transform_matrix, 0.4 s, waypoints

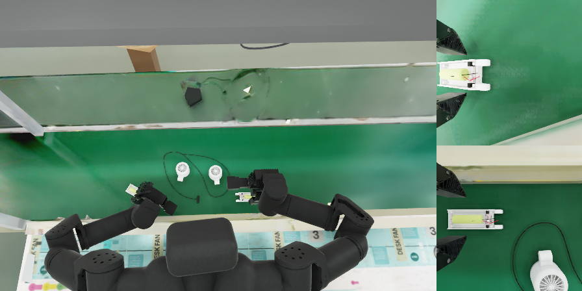R 334 -196 73, 0 9 -100, 100 1 0, 56. L 364 287 3, 25 44 -86, -87 50 0, 55. Camera 25 -32 1353, 38 -3 -92, -3 -100 1
right matrix: -0.006 1.000 -0.002 0.334 0.996 0.006 0.088 -0.196 0.088 -0.001 -0.996 0.073; gripper: 0.056
left matrix: -0.432 -0.866 0.251 0.364 -0.746 0.499 0.440 0.287 -0.507 0.003 -0.862 0.003; gripper: 0.055

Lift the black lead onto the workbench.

right matrix: -0.315 0.949 0.029 0.352 0.948 0.312 0.067 -0.178 0.054 0.049 -0.997 0.070; gripper: 0.022
left matrix: -0.510 -0.824 0.248 0.377 -0.715 0.566 0.410 0.280 -0.478 0.031 -0.878 0.066; gripper: 0.056
